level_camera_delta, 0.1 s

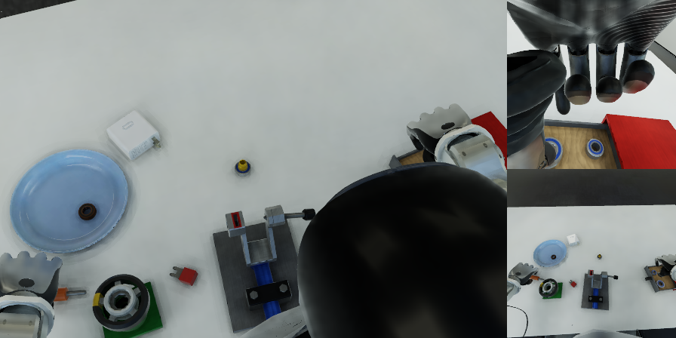R 254 653 400, 8 100 0, 13 -1 -99, 31, tips -6 -69 136, -7 -113 134, 5 -76 88, 19 -80 85, 30 -85 75. L -281 696 210, -19 98 -3, -9 1 100, 23, tips -2 78 134, -4 115 134, 7 79 84, 22 81 85, 36 82 77. Camera 714, 0 86 50, 100 0 0

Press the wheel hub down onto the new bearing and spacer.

R500500500500500500503i500501500l500500500 L506465499501506500505t500501500i500500500r500500500
